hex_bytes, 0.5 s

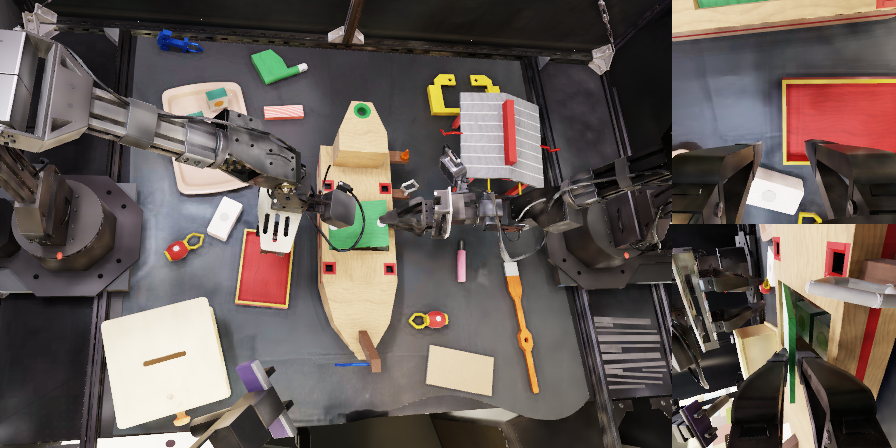R 225 773 277, -95 31 2, 31 95 0, 5. L 32 793 265, 0 100 0, -7 0 -100, 31. Camera 861, 17 93 32, 98 -18 0

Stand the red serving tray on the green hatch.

7FF80A81083B7DD810FFF8008008008008008006F0
